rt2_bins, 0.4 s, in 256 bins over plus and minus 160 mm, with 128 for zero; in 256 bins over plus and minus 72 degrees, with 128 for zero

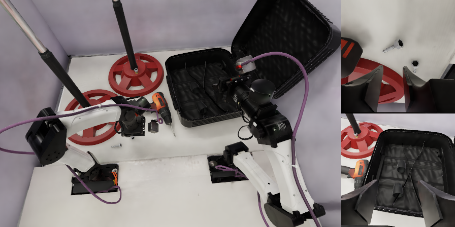R 212 -244 331, 94 27 -20, 28 -96 0, 67. L 168 151 65, 6 -2 -100, -100 4 -6, 33. Camera -200 -33 870, 49 -2 -87, -7 -100 -2

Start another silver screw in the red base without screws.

0 128 128 128 128 128 128 72 129 129 126 128 132 75 164
